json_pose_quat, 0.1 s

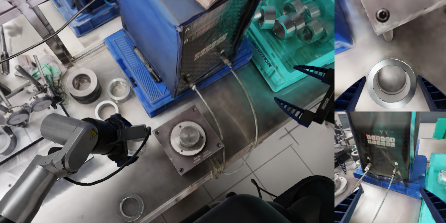R 236 -416 231, 89 36 -27, 37 -93 -3, 102. L 375 -4 27, -16 -38 -91, -92 39 0, 91. Camera 182 -7 923, 23 -15 -96, -55 -83 0
{"right": {"position": [0.236, -0.416, 0.231], "rotation": [0.125, -0.785, -0.140, -0.590], "gripper": 0.102}, "left": {"position": [0.375, -0.004, 0.027], "rotation": [0.177, 0.538, -0.816, 0.117], "gripper": 0.091}}

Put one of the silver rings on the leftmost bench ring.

{"left": {"position": [0.373, -0.004, 0.024], "rotation": [0.180, 0.534, -0.818, 0.117], "gripper": 0.054}}
